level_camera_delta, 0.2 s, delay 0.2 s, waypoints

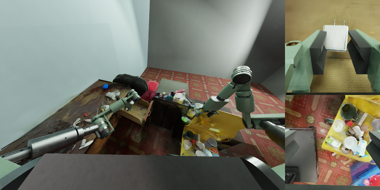R 446 524 327, -1 100 3, 100 1 -1, 75. L -180 744 551, -28 94 17, 89 32 -31, 24. Base. Camera 629, 0 68 73, 100 0 0

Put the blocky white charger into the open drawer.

R500500500500500500500 L500510500500500500514 B500500501
